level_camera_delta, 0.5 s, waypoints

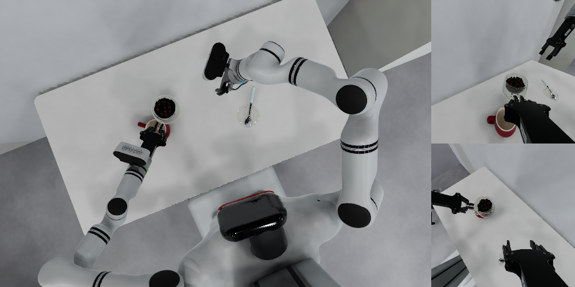R 23 1037 242, -28 96 9, 32 0 95, 61. L -189 1107 101, 24 61 76, 95 0 -30, 11. Camera 1301, 0 100 4, 100 0 0

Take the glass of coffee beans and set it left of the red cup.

R518496503501501500501 L433502454499485501489
